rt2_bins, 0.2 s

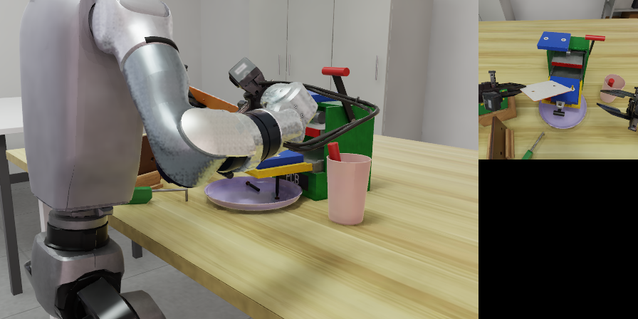R 236 -79 212, 37 93 -4, -73 26 -64, 28. L 287 137 185, 38 -89 -26, 53 -2 84, 3. Camera -265 -676 291, 61 76 -22, 78 -62 0

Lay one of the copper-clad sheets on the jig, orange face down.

0 131 130 129 121 117 138 169 125 114 131 124 133 113 255
